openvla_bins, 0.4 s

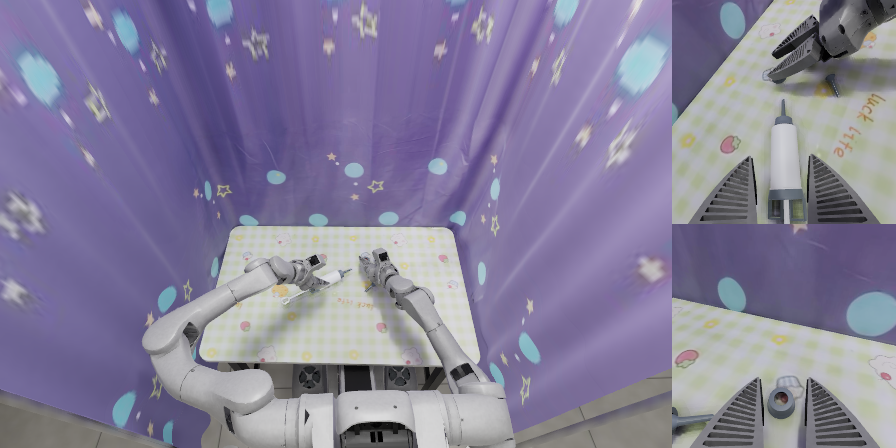R 128 134 1437, -27 -26 93, 94 -28 19, 50. L -52 195 1328, 40 17 90, 47 81 -36, 62. Camera 1255, -3 -62 -78

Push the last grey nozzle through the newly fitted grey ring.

128 131 132 128 128 128 110 128 128 128 128 128 128 133
